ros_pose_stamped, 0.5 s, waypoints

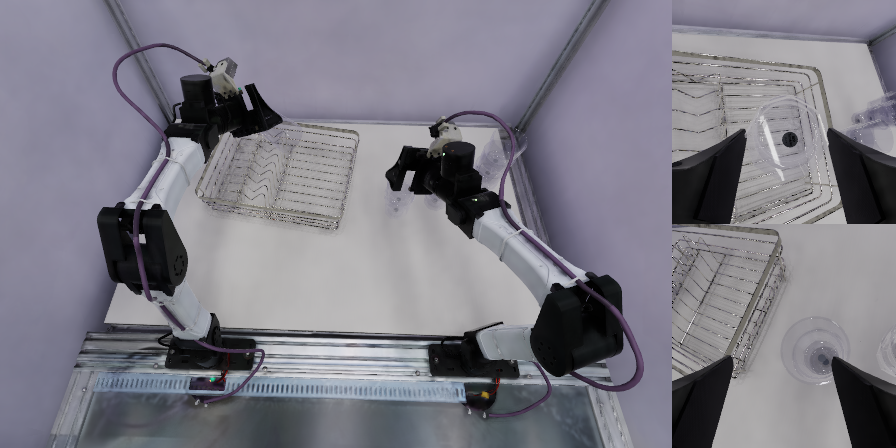R 386 -142 213, 83 38 -42, 25 -91 -33, 89. L 497 196 265, 78 -51 -37, -28 -81 52, 69. Camera -150 14 889, 50 1 -87, 3 -100 1
right_pose: {position: {x: 0.3862, y: -0.1419, z: 0.2127}, orientation: {x: -0.842, y: -0.024, z: -0.497, w: 0.210}}
right_gripper: {position: 0.0890}
left_pose: {position: {x: 0.4970, y: 0.1957, z: 0.2649}, orientation: {x: 0.827, y: 0.006, z: 0.469, w: 0.309}}
left_gripper: {position: 0.0693}

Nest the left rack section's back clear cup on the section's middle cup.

right_pose: {position: {x: 0.3604, y: -0.0775, z: 0.2908}, orientation: {x: -0.700, y: 0.267, z: -0.369, w: 0.550}}
right_gripper: {position: 0.0898}
left_pose: {position: {x: 0.4088, y: 0.0562, z: 0.3033}, orientation: {x: 0.677, y: 0.281, z: 0.319, w: 0.601}}
left_gripper: {position: 0.0504}
